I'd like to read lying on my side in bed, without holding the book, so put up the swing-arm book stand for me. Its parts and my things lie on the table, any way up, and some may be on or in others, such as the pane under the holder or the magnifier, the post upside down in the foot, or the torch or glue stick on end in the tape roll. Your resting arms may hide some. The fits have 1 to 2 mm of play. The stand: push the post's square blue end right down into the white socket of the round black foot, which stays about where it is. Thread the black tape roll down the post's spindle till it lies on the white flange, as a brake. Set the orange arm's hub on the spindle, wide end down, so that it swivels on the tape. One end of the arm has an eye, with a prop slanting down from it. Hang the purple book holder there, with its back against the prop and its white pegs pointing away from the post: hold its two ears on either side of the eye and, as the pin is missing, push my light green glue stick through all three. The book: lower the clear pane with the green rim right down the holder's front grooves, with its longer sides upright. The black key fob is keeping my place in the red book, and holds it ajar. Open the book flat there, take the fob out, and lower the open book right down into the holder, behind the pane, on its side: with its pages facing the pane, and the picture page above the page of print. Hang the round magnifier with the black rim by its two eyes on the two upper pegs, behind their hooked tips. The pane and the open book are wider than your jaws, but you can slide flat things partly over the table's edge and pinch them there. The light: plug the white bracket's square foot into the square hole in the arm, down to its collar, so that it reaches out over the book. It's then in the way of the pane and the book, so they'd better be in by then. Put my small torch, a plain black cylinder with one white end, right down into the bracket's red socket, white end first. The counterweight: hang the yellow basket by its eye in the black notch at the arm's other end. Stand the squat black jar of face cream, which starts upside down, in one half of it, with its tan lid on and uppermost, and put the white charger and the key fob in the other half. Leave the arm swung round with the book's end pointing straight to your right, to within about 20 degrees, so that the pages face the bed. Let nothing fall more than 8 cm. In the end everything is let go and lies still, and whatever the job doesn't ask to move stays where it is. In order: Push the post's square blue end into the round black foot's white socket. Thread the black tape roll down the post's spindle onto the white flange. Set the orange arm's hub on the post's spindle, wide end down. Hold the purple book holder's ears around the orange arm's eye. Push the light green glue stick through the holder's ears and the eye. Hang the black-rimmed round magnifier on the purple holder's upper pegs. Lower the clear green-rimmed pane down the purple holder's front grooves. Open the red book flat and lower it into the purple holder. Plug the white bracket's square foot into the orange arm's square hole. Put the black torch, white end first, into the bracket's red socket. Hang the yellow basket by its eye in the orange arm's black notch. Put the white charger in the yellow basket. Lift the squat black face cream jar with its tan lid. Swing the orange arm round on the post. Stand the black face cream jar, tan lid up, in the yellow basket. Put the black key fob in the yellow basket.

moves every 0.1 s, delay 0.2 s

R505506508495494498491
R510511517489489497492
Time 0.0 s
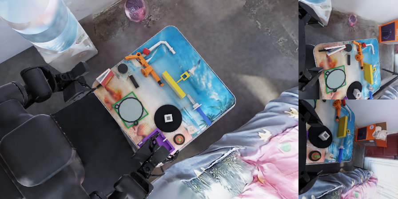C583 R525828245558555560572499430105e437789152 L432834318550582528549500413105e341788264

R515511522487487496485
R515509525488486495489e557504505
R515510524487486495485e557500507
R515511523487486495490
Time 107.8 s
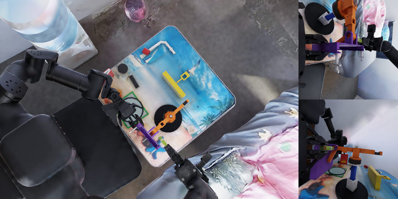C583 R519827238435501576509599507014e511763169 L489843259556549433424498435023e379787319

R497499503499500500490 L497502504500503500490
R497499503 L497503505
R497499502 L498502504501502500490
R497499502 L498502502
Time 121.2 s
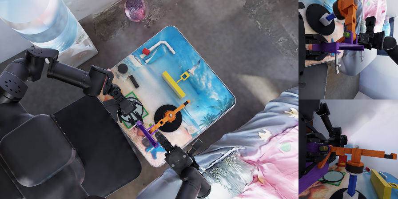C583 R509826251434501575509599506027e511763169 L488843261553550431421499439023e380786320

R508499491
R508497489
R509496487
R509496487
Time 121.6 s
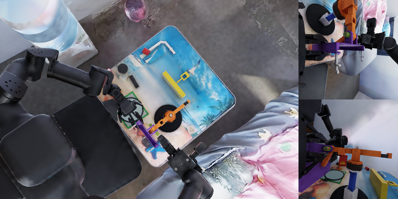C583 R512826247434501575509599506027e511762168 L488843261553550431421499439023e380786320

R509497487
R506498492
R501494495
R497489496
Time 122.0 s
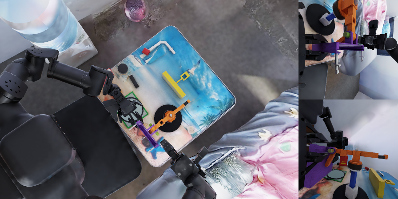C583 R515824242434502575509599506027e512760165 L488843261553550431421499439023e380786320

R496486495
R496486495
R495487495
R495487495
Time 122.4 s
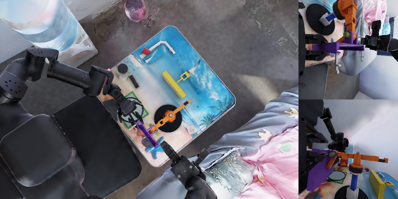C583 R513819241434502575510599506027e512757161 L488843261553550431421499439023e380786320

R495487495
R496488495
R495488495500500500505
R494487495500500500505
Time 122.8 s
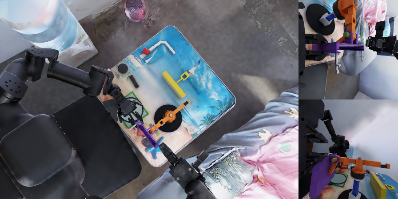C583 R512814239434502575509599506027e512753156 L488843261553550431421499439023e380786320

R494487495
R495487495
R495487495
R495487495
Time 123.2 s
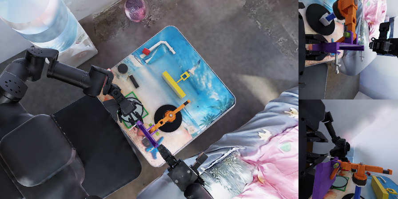C583 R510809237434502575509599506031e511750152 L488843261553550431421499439023e380786320

R494487495
R495487495
R495487495
R494488495
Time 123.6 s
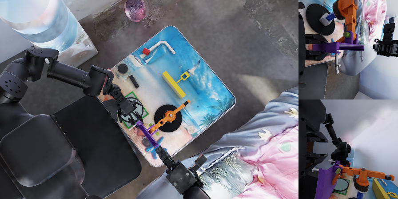C583 R507803235434502575509599506031e510745148 L488843261553550431421499439023e380786320

R494487494
R494487494
R494488494
R494488494
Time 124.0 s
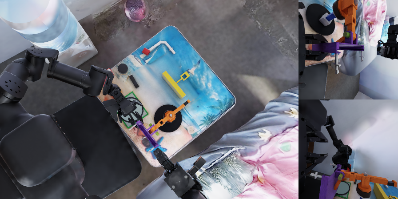C583 R505798233434502575509599506031e509741144 L488843261553550431421499439023e380786320

R494488494
R494488495
R494488495500500500507 L500500498500499500490
R493488494500500500507 L500500497
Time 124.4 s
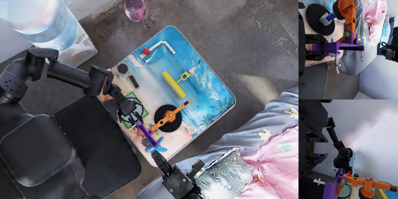C583 R503793231434502575509599506032e507737141 L489843261553550431421499438023e380786320

R493488494500500500505 L500500497500498501490
R493488494 L500500497
R494488494 L501500497499498500490
R494488494 L501500497499497500490
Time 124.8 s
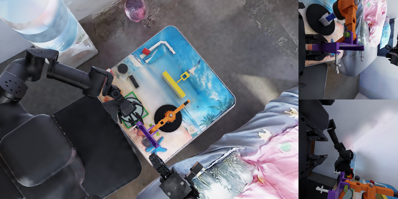C583 R500789229434502575509599506038e506733138 L489843260554550433423498437023e380787320

R494488494 L500500497
R494488494 L500500497500498500490
R494489494499500498506 L501500497
R493489494499501498506 L501500497500498500490
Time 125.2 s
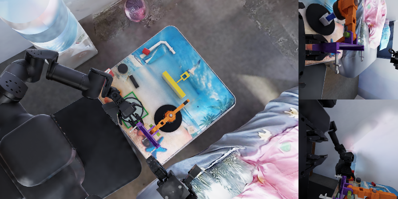C583 R497784227434502575509599505039e503728134 L489843259556550434425498434023e379787318

R493488493500501498500 L501500497500497500490
R492489493500501498500 L500500497
R492490493500501498500 L501500497500498500490
R492490493499501498500 L501500497
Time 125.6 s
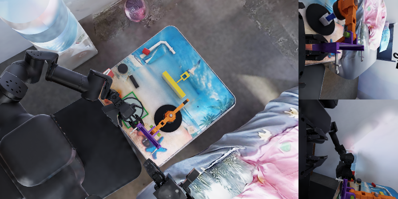C583 R495779224436504576512599505043e500722131 L490843258559550436427498432023e379788318

R492489493 L501500497500498500490
R494491494500501498500
R494493494500502496505e491478496 L501500497500497500490
R492493492499503494505e488473495 L501501497500497500490
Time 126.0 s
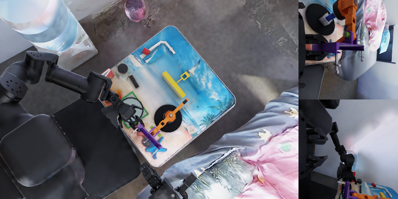C583 R492776222437506577514599504044e496716129 L490843257560550437428498430023e378788317

R489494490497503494500 L501500496500497500490
R489494490498503495500 L501500497500497500490
R489494491498503495500 L501500496500497500490
R492496494499502496500 L501501497
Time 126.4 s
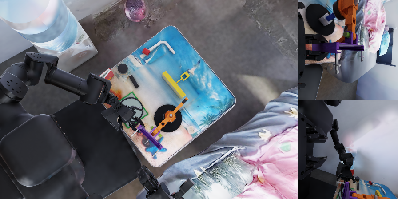C583 R489773219441513580522597501048e491707126 L491843256563550440432499427023e378789315

R492499493499503494506 L502500497500497500490
R491502491498504492506 L502500496500496501490
R489502489497505492505 L502500495500496501490
R489502490498504492500 L502500496500496500490
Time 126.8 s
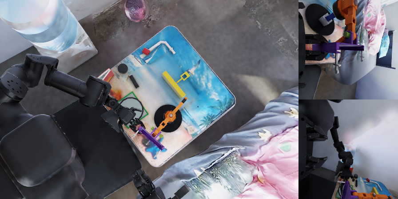C583 R486773216446520582531595498053e484700125 L491843254565550443435498424023e377790314

R491506492498504493506 L502501496499496500490
R493510494498504493505 L502501496500497500490
R493512494499504494500 L502500496500497500490
R493512493499504494500 L502500497500497500490
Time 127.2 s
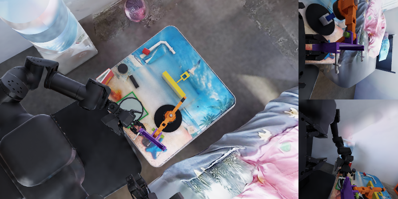C583 R482776212455529584542590492058e476694123 L493843252568550447439498420023e377792311

R493512493498504494500 L502501497500497500490
R495512495499503495500 L502500497500497500490
R496513497499503496500 L501500497500497500490
R496514497499503496500 L501500498
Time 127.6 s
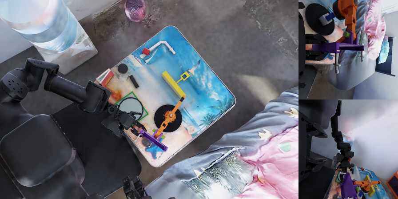C583 R480780210461533586549587489059e473693123 L493843251570550449443498418023e377792310

R496513497499502496500 L501500498500498500490
R496514497499502496500 L502501498500497500490
R496514497500502496500 L501501497
R496514497500503496500 L501501498500498500490
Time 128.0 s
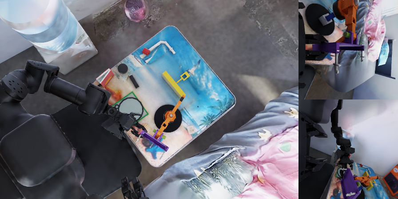C583 R479786209466538586554583485059e472694122 L494843250572550452445498416023e377793308

R498510498499502497500e504501501 L501501499
R498510498499501498500e506502501
R498513498499501498500
R498515497499502497500
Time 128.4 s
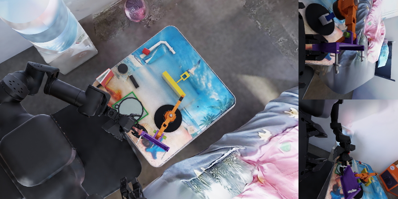C583 R478791208470540587558580483059e473696121 L494843250573550453447498415023e376794307

R498515497499502497500
R498515498499502497500
R499515498499502497500
R498515498500502497500
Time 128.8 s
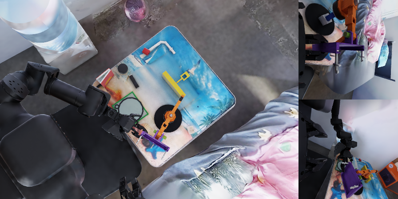C583 R478797207475542587561577480059e475699121 L494843250573550453447498415023e377794307

R498515498500502497500
R499515498499501498500
R499515499499501498500
R500515499499501497500
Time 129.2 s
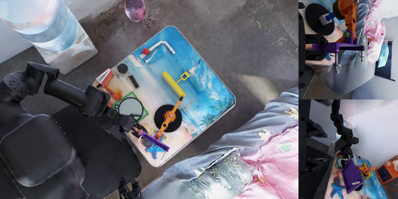C583 R477803207479544587564574478059e478704120 L494843250573550453447498415023e376794307

R499515499500502497500
R499515499500502497500
R498516498
R499515498499501498500
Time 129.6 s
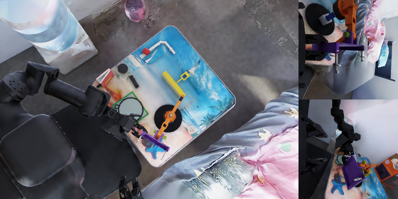C583 R477808206483545587566571476059e481708120 L494843250573550453447498415023e376794307

R500515499499501497500
R499514500
R499515500499501498500
R500516499
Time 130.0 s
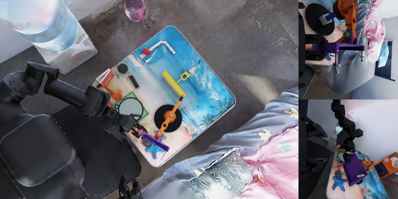C583 R477814206485547587567569474059e484713121 L494843250573550453447498415023e376794307

R500515499500501498500
R501515500
R499515500500500498500
R500516500499501498500
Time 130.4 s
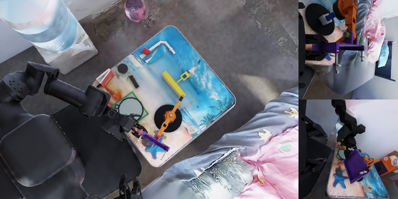C583 R477820206488548587569567473059e488719123 L494843250573550453447498415023e376794307

R499515499
R499508499
R500508499500500499500
R501510500
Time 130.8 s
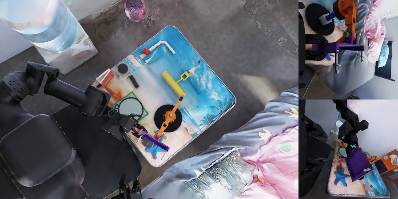C583 R477825206490548587570566472059e491724124 L494843250573550453447498415023e376794307

R499511500499500498500
R499510499
R498509499
R499509499500501499500
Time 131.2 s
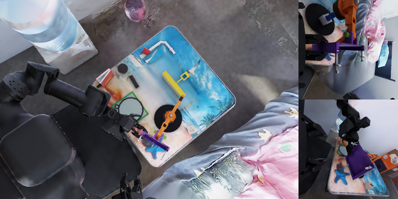C583 R478829206492549587571564471059e493728126 L494843250573550453447498415023e376794307

R500508499
R498507498
R499506499
R499506499
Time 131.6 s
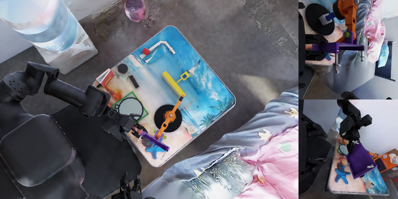C583 R478832206493549587572563470059e495731128 L494843250573550453447498415023e376794307

R500506499499500499500
R500506499
R499505500
R499505499
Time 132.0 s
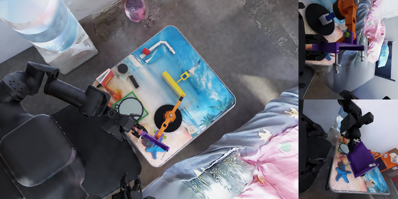C583 R478834206494550587572562470059e496733129 L494843250573550453447498415023e376794307

R499505499
R500506499500501499500
R500506499
R498506498
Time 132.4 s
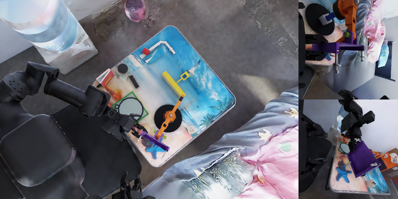C583 R479835207495549587572562469059e497735130 L494843250573550453447498415023e376794307

R499505499
R499503499
hold
hold
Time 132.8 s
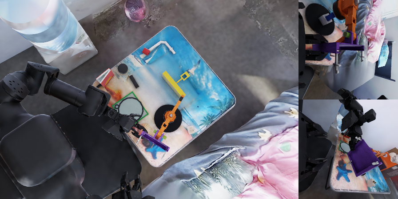C583 R478837207495549587572562469059e498737131 L494843250573550453447498415023e376794307

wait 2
L500500500500500500522
L500500500500500500522
L500500499500500500519
L499500499500500500506
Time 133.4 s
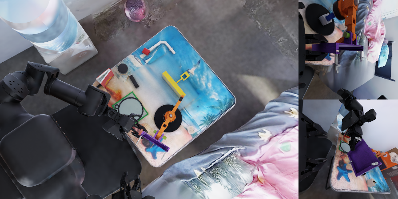C583 R478837206495550587572562469059e498737131 L495843250573550453447498415038e376794307

hold
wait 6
L496497502
L491494505
L489492507
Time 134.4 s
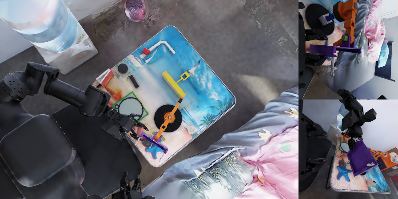C583 R478837206495550587572562469059e498737131 L494843250573550453447499415043e376793307

L494494505
L495496506500499501500
L492496509
L490495511501499502500
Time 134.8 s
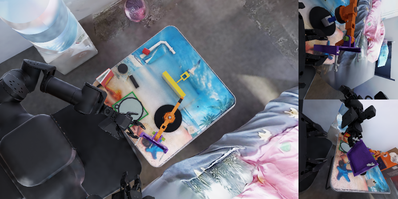C583 R478837206495550587572562469059e498737131 L490841252573550454447498415043e372792310

L490495511
L495495506
L500504507501498503500
L503509507502498505500
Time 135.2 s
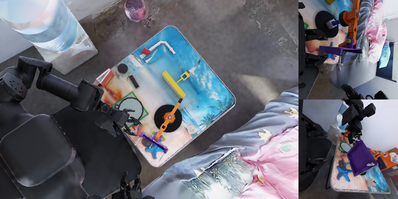C583 R478837206495550587572562469059e498737131 L486840256572553455448498414043e370791312

L506510509503497505500
L507510511503497505500
L506510510503497505500
L505508510503498504500
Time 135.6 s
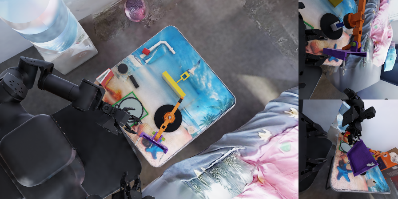C583 R478837206495550587572562469059e498737131 L487845259569560460452497412044e372791311

L505508508502498504506
L506510509502497505506
L506511510503497505500
L506510511503498505500
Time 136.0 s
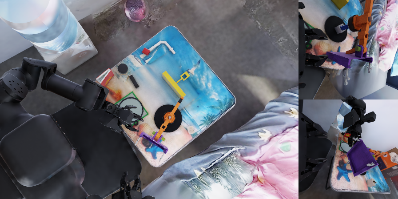C583 R478837206495550587572562469059e498737131 L489849262566566464455497411049e376792310

L506510511503497505500
L506509509502497504500
L505509509502498504500
L505510510503498505500
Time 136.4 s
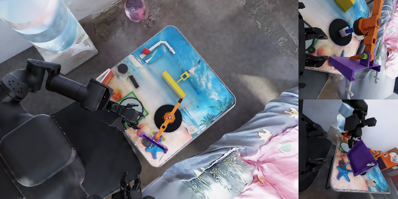C583 R478837206495550587572562469059e498737131 L490853265563571469458497409049e380793309

L506510510503497505500
L506509509502497505500
L505509509502498504500
L505507509502498504500
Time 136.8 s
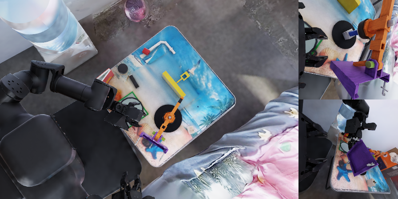C583 R478837206495550587572562469059e498737131 L491857268558577473461498408049e384793308

L504506507502498503500
L505505506502498502500
L504506507502499503500
L504505507502499503500
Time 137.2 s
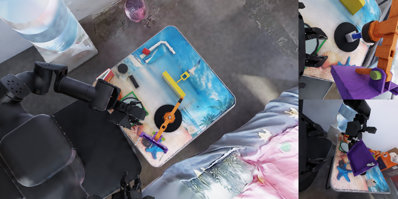C583 R478837206495550587572562469059e498737131 L492860271555580477463498407049e387793307

L504504505501499502500
L503504504501499502500
L502504504
L503503504501499502500
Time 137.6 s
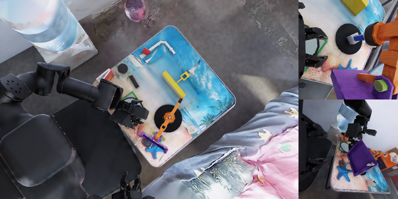C583 R478837206495550587572562469059e498737131 L493863273552583479464499407049e390793306

L503503504
L504502504501499501500
L503503504501499502500
L503502503501499502500
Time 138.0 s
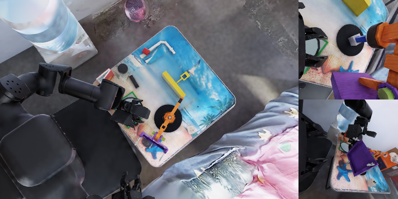C583 R478837206495550587572562469059e498737131 L493864274550584481465499406049e392793305

L504502504501499501500
L503503505501498501500
L503503505501498502500
L503503504
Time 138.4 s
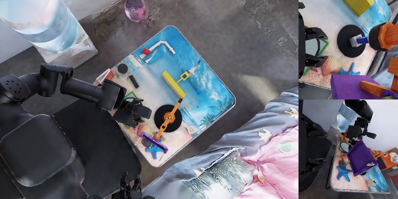C583 R478837206495550587572562469059e498737131 L494866275549586483467500406049e393793305

L503501504501500501500
L502500502
L502499500
hold
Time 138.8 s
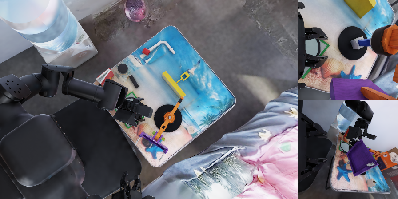C583 R478837206495550587572562469059e498737131 L494867276547587484467500405049e395793304

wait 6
L500506500
L500512500
L499511500
L498508499
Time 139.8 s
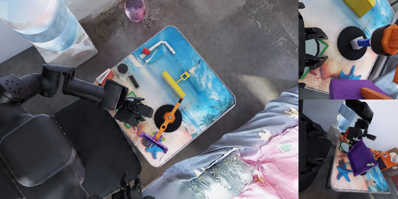C583 R478837206495550587572562469059e498737131 L495869276547587484467500406049e395793304

L499506499
L496505500
L493504501
L488502503
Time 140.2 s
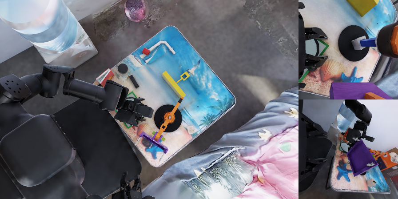C583 R478837206495550587572562469059e498737131 L494871277547587484467500405049e394793304

L485501503
L484501504
L484501504
L487501503
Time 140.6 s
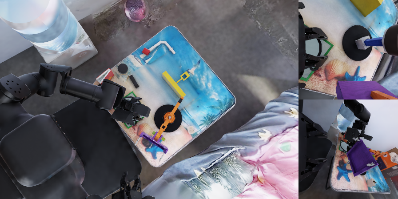C583 R478837206495550587572562469059e498737131 L490871278547587484467500406049e391793306

L487501503e489498508
L486500504e488497509
L487501504
L488501503
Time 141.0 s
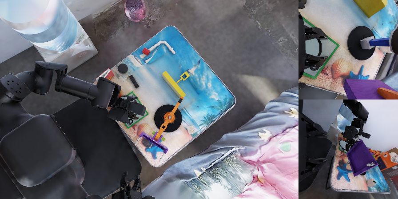C583 R478837206495550587572562469059e498737131 L484871280547587484467500406049e386793308

L486500503
L487500504
L487501504
L486501504
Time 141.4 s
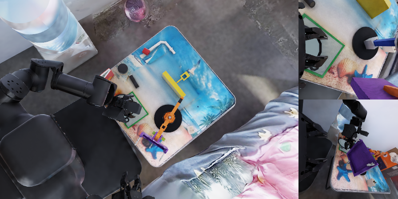C583 R478837206495550587572562469059e498737131 L480871281547587484467500406049e382792310

L487501503
L487500504
L485500504
L487501504
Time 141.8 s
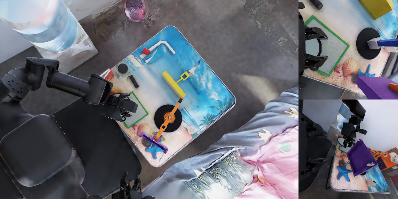C583 R478837206495550587572562469059e498737131 L475871283547587484467500406049e377791312

L489501503
L488500503
L488500504
L491501502
